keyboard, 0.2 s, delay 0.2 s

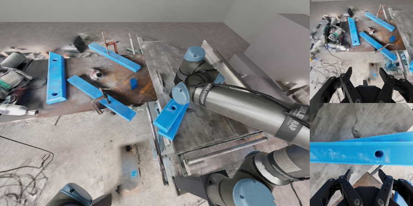R 183 553 445, -1 100 9, -56 7 -83, 88. L -460 273 141, -7 88 47, 98 -2 19, 88. Camera 705, 8 84 54, 100 -9 0

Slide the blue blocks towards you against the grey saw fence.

R> d13 f3 w50 k2 q1 l4
